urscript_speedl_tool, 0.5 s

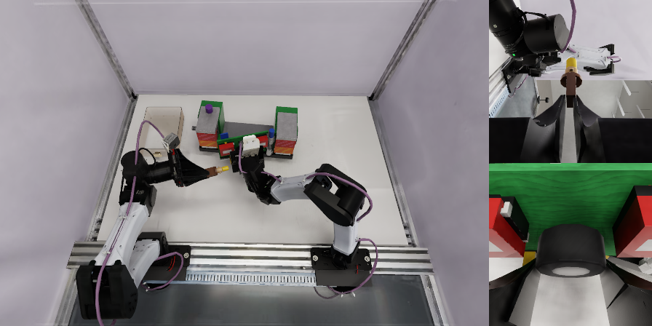R -3 866 531, -21 27 94, 97 -2 22, 66. L -120 683 362, 96 1 29, 1 -100 0, 10. Camera 956, 0 87 50, 100 1 0

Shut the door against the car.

speedl(in_tool([-0.001, -0.023, -0.043, 0.56, 0.06, -0.12]), a=5) # right
rq_move(183) # right
speedl(in_tool([0.000, 0.000, 0.000, 0.00, 0.00, 0.00]), a=5) # left
rq_move(255) # left
